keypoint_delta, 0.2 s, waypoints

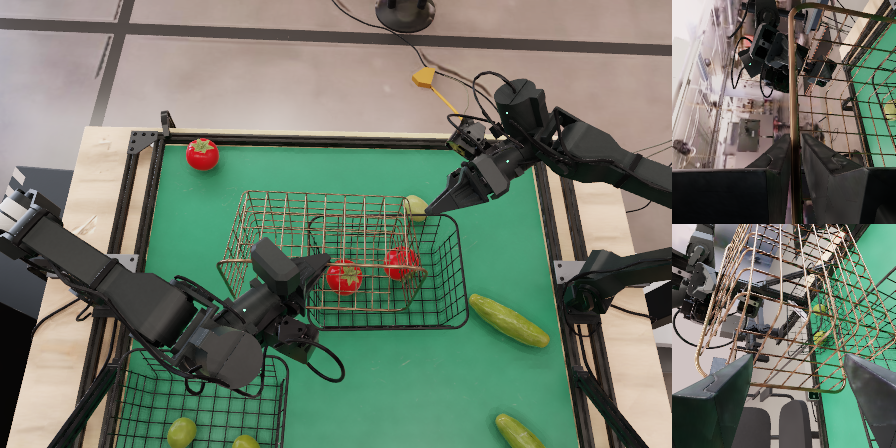R 166 710 345, -83 24 -51, 3 92 39, 60. L -7 641 233, 73 15 66, -2 98 -21, 7. Camera 1019, 2 91 41, 100 -2 0

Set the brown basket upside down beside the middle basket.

R492540522503455507503475465 L499500501499491503499504501
